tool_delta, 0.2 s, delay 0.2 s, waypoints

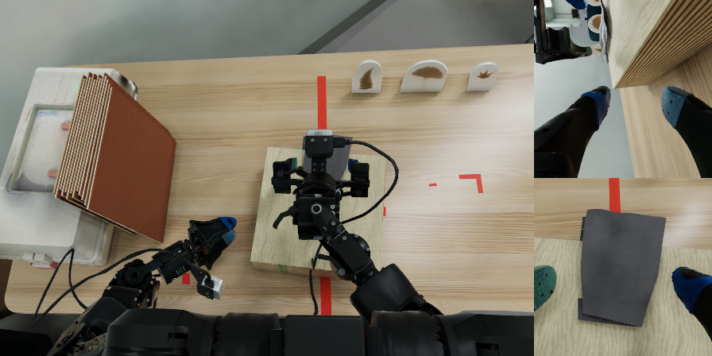R 19 809 356, 8 67 74, 100 -3 -8, 94. L -156 842 245, 79 25 55, -18 97 -18, 44. Camera 928, -10 92 38, 99 11 0

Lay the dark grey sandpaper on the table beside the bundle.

R500500500500500500501 L502507505500504506499
